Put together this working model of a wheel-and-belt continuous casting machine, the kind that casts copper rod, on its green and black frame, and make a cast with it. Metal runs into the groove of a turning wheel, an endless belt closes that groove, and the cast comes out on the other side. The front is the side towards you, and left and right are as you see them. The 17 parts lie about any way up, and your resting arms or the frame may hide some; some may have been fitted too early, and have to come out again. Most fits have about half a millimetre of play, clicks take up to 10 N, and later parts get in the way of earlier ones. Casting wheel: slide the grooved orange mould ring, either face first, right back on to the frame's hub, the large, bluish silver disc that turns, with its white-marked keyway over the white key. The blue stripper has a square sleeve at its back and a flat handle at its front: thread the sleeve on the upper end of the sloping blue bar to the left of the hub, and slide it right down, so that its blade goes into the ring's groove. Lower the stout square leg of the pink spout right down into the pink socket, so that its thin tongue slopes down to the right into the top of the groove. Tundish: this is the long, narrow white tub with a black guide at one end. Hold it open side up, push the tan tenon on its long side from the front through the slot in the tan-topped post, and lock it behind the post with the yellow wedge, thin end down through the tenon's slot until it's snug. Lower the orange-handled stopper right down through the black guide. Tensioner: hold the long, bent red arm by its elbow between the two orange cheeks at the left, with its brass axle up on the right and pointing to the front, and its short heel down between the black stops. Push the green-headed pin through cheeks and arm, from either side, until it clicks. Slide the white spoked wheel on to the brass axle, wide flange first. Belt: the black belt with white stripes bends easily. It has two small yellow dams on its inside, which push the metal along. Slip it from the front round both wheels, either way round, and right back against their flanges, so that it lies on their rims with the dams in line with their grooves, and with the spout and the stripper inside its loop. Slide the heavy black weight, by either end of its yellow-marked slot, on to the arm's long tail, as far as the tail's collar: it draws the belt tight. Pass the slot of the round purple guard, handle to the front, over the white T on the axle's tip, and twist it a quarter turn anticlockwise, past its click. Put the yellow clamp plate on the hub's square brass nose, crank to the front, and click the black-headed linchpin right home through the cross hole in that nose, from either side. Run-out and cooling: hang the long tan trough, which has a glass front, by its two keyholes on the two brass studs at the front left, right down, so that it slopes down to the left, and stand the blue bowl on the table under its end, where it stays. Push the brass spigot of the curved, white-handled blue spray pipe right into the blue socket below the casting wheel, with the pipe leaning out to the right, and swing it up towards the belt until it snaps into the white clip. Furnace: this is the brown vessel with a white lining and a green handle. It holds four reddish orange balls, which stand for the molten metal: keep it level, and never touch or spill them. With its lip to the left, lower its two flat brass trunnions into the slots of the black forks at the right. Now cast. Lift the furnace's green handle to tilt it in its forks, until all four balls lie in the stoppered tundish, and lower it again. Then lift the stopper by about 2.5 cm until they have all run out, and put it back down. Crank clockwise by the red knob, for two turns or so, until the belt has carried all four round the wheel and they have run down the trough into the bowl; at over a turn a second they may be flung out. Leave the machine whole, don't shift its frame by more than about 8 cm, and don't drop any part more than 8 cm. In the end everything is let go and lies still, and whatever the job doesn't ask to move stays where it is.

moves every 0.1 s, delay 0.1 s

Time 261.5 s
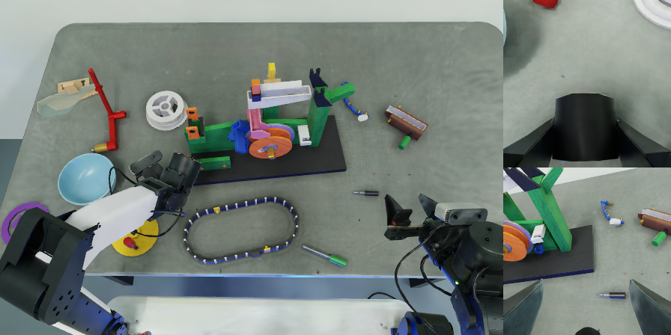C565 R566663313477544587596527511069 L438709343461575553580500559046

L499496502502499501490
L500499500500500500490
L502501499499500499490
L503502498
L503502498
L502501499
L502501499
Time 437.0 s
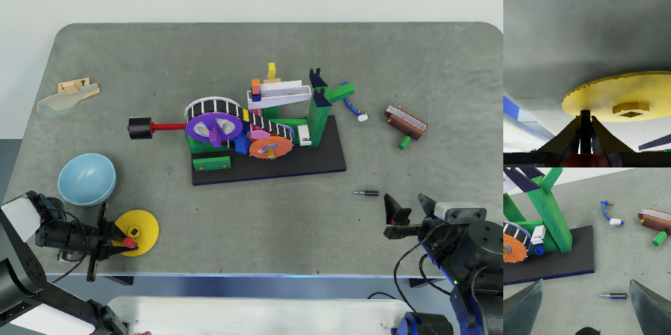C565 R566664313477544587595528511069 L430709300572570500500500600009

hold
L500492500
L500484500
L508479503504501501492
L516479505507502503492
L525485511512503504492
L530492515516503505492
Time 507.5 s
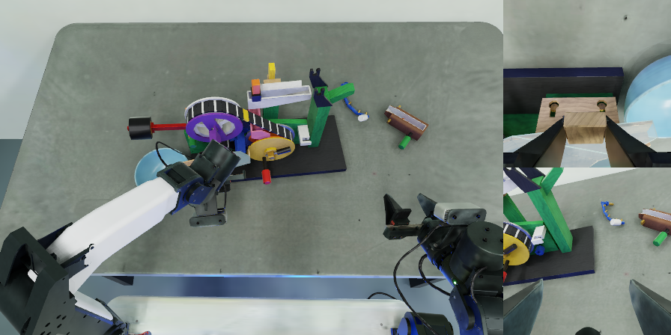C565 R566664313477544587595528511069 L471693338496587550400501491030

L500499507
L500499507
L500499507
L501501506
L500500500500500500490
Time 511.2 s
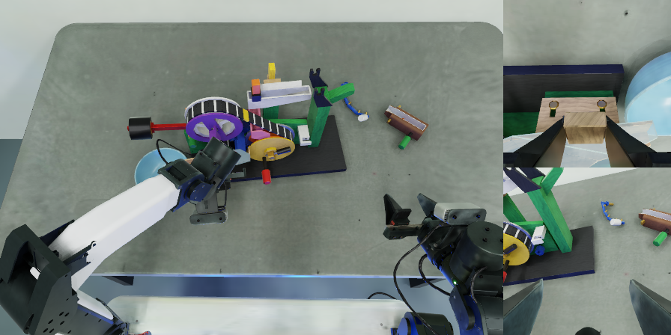C565 R566664313477544587595528511069 L471692339495587550400500490030

hold
L501502500
L502504500499501499490
L500506499
L498507498498500500490
L500506498
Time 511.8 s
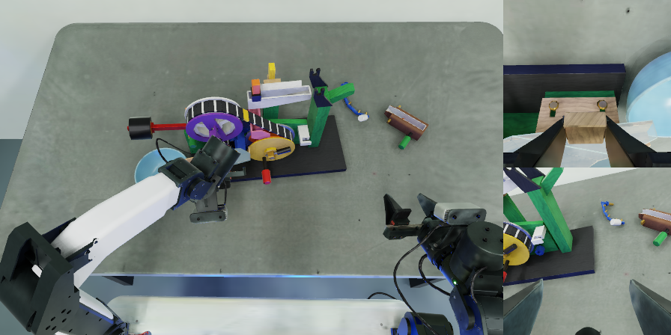C565 R566664313477544587595528511069 L471693340496587549400501491030

L502505498499501500490
L500505498
L499506498
L499507499
L500508499
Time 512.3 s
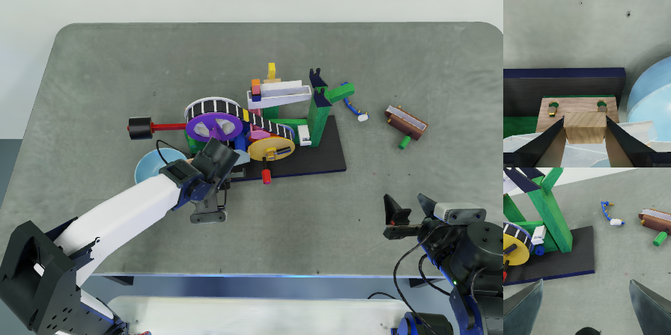C565 R566664313477544587595528511069 L471695340496587549400501491030

L500506499
L500505499
L500504499
L500504499
L500504499
L500504499
L500503499
L500503499
R500497503498501501467 L500502500
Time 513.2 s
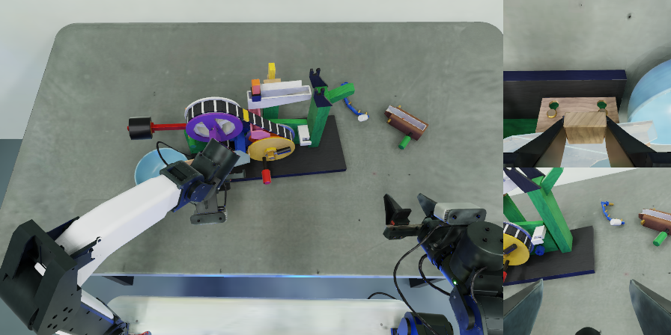C565 R566664313477544587595528511069 L471696340496587549400501491030

R501494505496502503467 L500500501500500500490
R502493508494503505479 L500500501500500500514
R502494510492505506500 L500501500500500500514
R503493514490506507500 L500501500500500500512
R504492518488508508500
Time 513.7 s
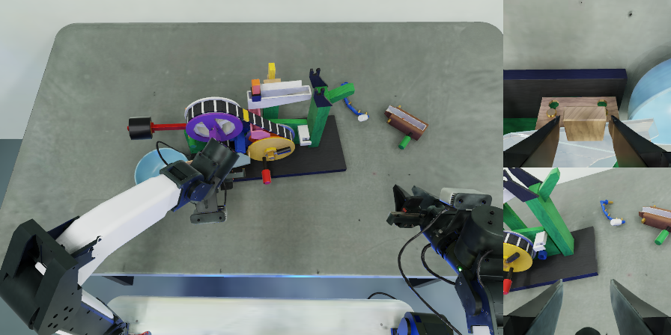C565 R566659318477549584593535504037 L471696340496587550400501491042

R504492523486510510500 L500493494
R504493527485511511500 L500486489
R504496530485512510500 L498478487499496497527
R504499532484512510500 L495475487500493493527
R504503534484513509500 L490475487499488489516
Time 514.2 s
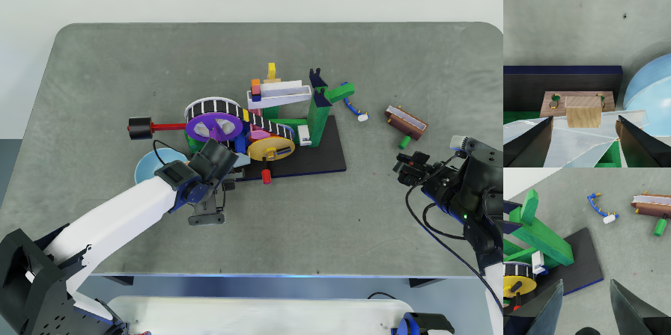C565 R568655332481563575586548481037 L470689337497587550401504488068

R503507535484514509500 L488477487499486486500
R502507521490509505500 L491487491499490490500
R502509521490509505500 L492490492499490490500
R502511527488511505500 L491490490498488488500
R501511524490509504500 L492490492498489489500
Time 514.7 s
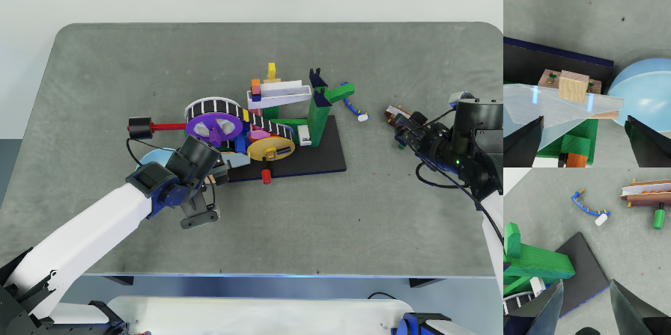C565 R569656346485574565575551459037 L465681334504586550407521471069

R501516522489510503500 L493491492498490489500
R501516527489511504500 L491491490498489488500
R501517525490510503500 L493491491499490489500
R501523522489510502500 L493491491499489488500
R500523525489511502500 L493492490498489487500
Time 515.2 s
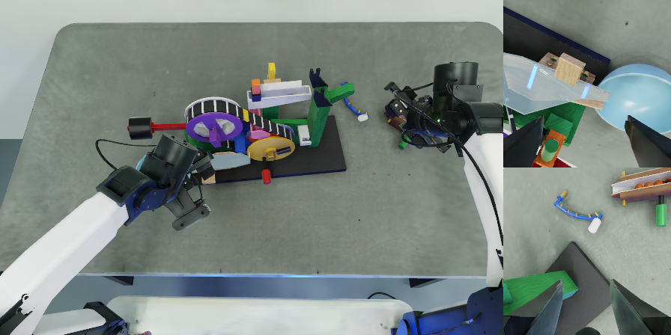C565 R569663359488582556566548442037 L461677331509586551417535457069

R500525524489511502500 L493491491499489488500
R499529521489511502500 L494491491499490488500
R499530522489511501500 L493491490498489488500
R499532522489511500500 L494491490498490487500
R500535519489511500500 L494492489498489487500
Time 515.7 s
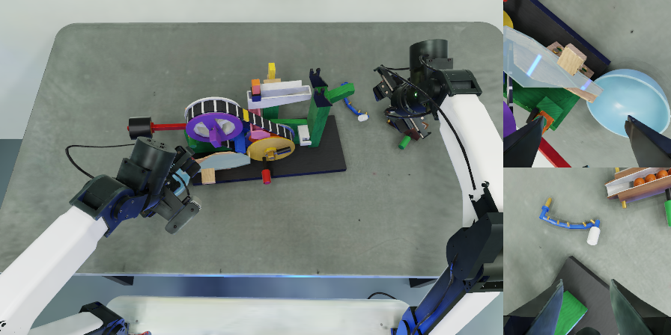C565 R568675371493589544554541426037 L457672328516584553432548444069

R499537517490511500500 L494491488498489486500
R500534514491510499500 L495491489499490487500
R499533511492509499500 L495491488498488486500
R500532510493508499500 L493490486498486484500
R501530507494505499500 L493490486498485482500
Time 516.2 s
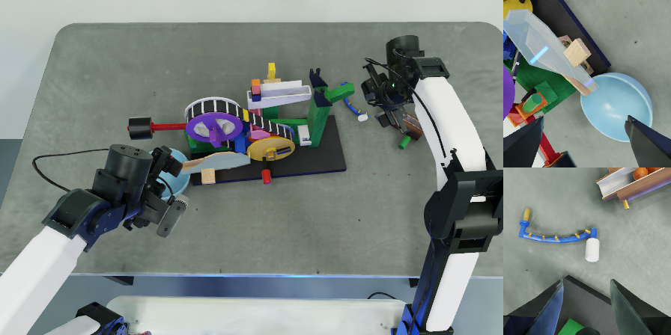C565 R567688380497593536542533416037 L453668323522580555454558433069

R501525504496502498500 L493491486498485481500
R502515501498501498500 L494493489497484481500
R502509500 L495493491497484481500
R502508498 L496495493497484482500
R502507498 L496496494498483482500
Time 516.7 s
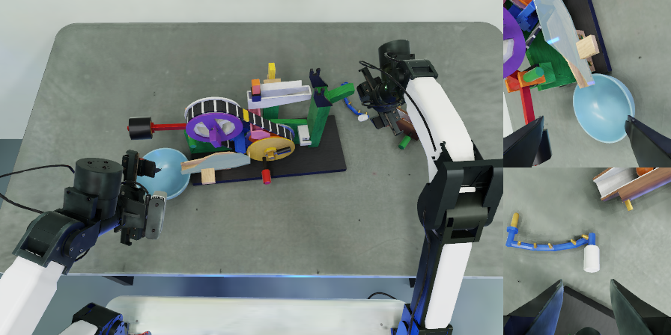C565 R567693381498594534541532415037 L449665319528576559488564424069

R502507498 L495496496498483482500
R501506498 L495496498498483482500
R501506498 L496496499498483482500
R501506498 L496497499499484481500
R500504498 L496496499499484481500
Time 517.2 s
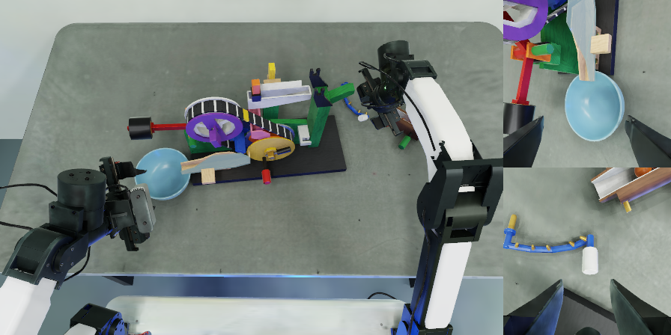C565 R567694381499594534541531414037 L446665318529571564524560424069

R500503498 L496496499499484481500
R500503498 L496496499499484481500
R501503498 L496496499499484481500
R501503498 L496496499499484481500
R501503499 L496496499499484481500
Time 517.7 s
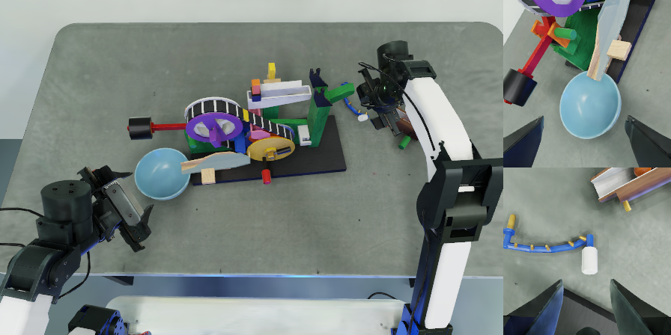C565 R567694381499594533541531414037 L443664317529565570556548433069

R500502499 L496496499499485480500
L496495499500485480500
L496495499500486480500
L496496499500486480500
L496496499500486480500
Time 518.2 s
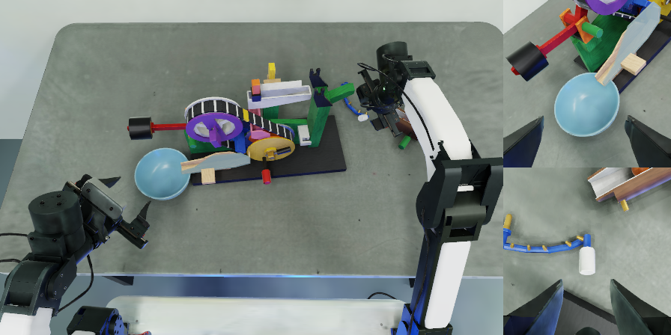C565 R567694380499595532541530414037 L440664317529559576581527448069

L496496499500486480500
L496496499500486480500
L496496499500487480500
L496495499501488481500
L496495499501488481500
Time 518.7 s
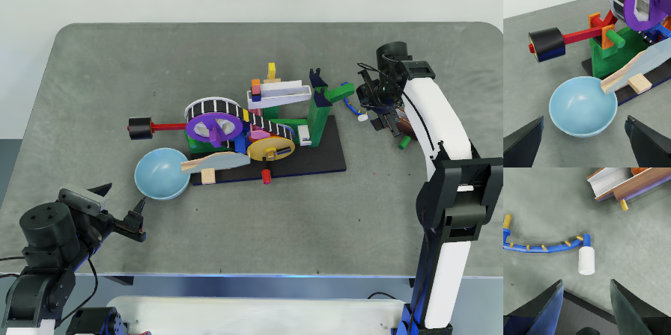C565 R567694380499595532541530414037 L437665316527553581594502467069

L497496499501489482500
L497496499501489482500
L497496500501491484500
L497495500502492485500
L498496500502494489500
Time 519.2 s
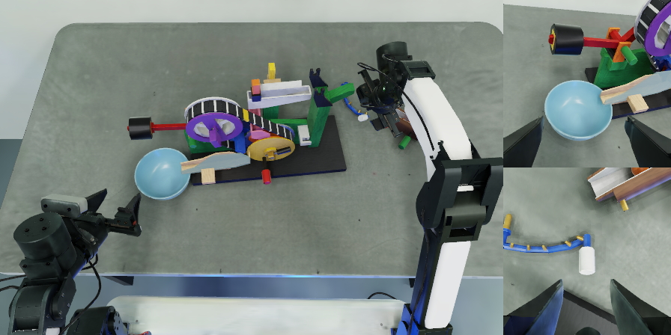C565 R567694380499595532541530414037 L435665316525547584596478483069

L499495499502496491500
L500496500501498495500
L501496500501499497500
L501496500
L501496500
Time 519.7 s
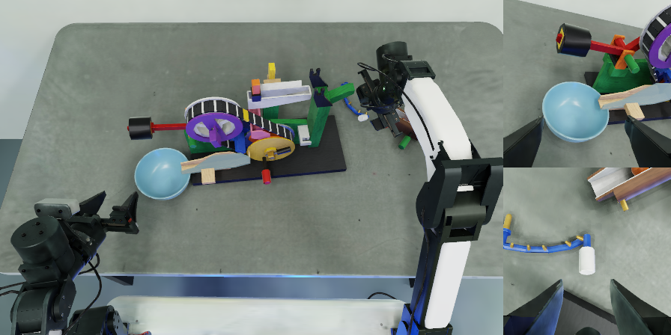C565 R567694380499595532541530414037 L434665316525546585595471487069

L501496500
L500496500
L500496500
L500496500
L499496500
L500496500
L500496500
L499496500
L499496500
L500496500
L500496500
L499496500
L499496500
L500496500
L500496500
L499496500
L500496500
L500496500
L499496500
L499496500
L500496500
R501508503 L500496500
R502515506499500501500 L499496500
